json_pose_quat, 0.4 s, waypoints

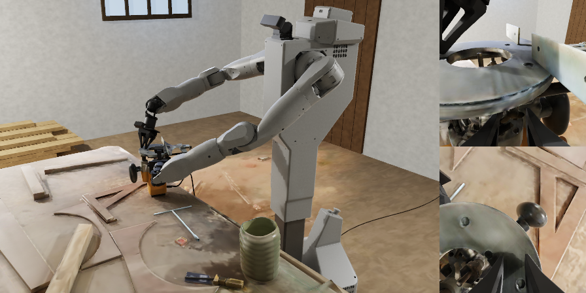R 683 -303 266, 37 36 -86, 71 -70 1, 21. L 617 -215 210, -30 -95 -3, -95 30 0, 25. Camera 1022 1690 990, -33 -88 -34, -94 35 0
{"right": {"position": [0.683, -0.303, 0.266], "rotation": [0.100, -0.889, -0.372, -0.248], "gripper": 0.021}, "left": {"position": [0.617, -0.215, 0.210], "rotation": [0.562, 0.425, -0.579, 0.410], "gripper": 0.025}}

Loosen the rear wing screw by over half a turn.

{"right": {"position": [0.680, -0.303, 0.260], "rotation": [0.095, -0.891, -0.373, -0.243], "gripper": 0.020}, "left": {"position": [0.616, -0.216, 0.211], "gripper": 0.046}}
